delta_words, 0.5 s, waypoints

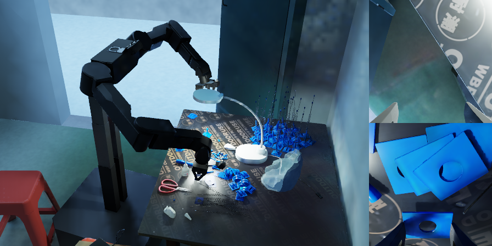R 63 1181 1309, -14 99 2, -18 0 -98, 40. L 133 1131 1919, 19 96 -19, -71 0 -70, 59. Camera 1204, 0 56 83, 100 0 0

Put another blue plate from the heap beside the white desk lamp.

R left 1 up 34 away 52 ccw 2 close 3 L right 0 open 1
